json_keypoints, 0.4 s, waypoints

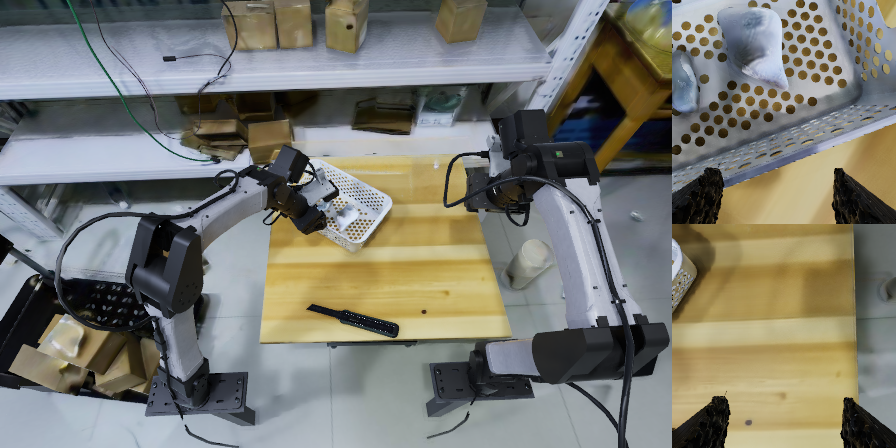R 287 -302 278, 42 1 -91, -9 -99 -6, 57. L 377 40 116, 22 -43 -87, -86 -51 4, 56. Camera -146 0 876, 55 -1 -83, -4 -100 -2
{"right": {"points": [237.0, -303.6, 387.3, 290.5, -263.9, 280.4, 283.4, -340.0, 276.0]}, "left": {"points": [350.7, 91.7, 220.8, 344.2, 20.6, 117.2, 409.5, 58.8, 114.5]}}

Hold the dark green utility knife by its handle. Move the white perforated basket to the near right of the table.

{"right": {"points": [288.7, -176.5, 311.8, 350.0, -145.6, 206.2, 313.2, -211.0, 193.2]}, "left": {"points": [262.2, 112.6, 209.9, 220.5, 24.9, 129.7, 296.8, 26.8, 124.4]}}
